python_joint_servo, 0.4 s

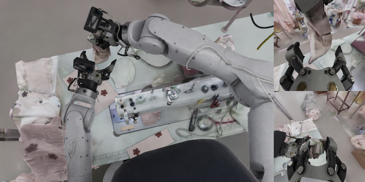R joints 2 -71 -1 -69 -6 -12 24, 589 99 279, 41 78 -47, 88 -47 -1, 47. L joints 80 -88 -80 -97 84 -18 -13, 543 94 184, 88 -46 -11, -46 -89 0, 108. Camera 211 25 1006, 20 -4 -98, -22 -98 0
right.servo_j([0.029, -1.232, -0.014, -1.204, -0.110, -0.205, 0.422])
right.gripper.move(0.047)
left.servo_j([1.403, -1.528, -1.404, -1.693, 1.473, -0.318, -0.220])
left.gripper.move(0.108)

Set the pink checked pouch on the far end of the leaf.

right.servo_j([0.031, -1.233, -0.013, -1.202, -0.109, -0.206, 0.422])
right.gripper.move(0.001)
left.servo_j([1.358, -1.541, -1.395, -1.633, 1.484, -0.317, -0.189])
left.gripper.move(0.036)
